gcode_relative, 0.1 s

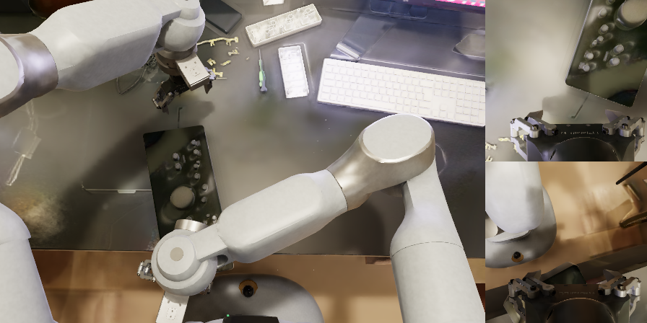R 148 164 83, -8 25 -97, 24 95 22, 102. L 548 146 114, -3 5 -100, -53 84 6, 102. Camera 144 4 962, 29 1 -96, 1 -100 -1

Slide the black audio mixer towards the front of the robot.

T1 G91 G1 X1.7 Y0.4 Z-13.2 A0.0 B-0.3 C0.1 S101.8
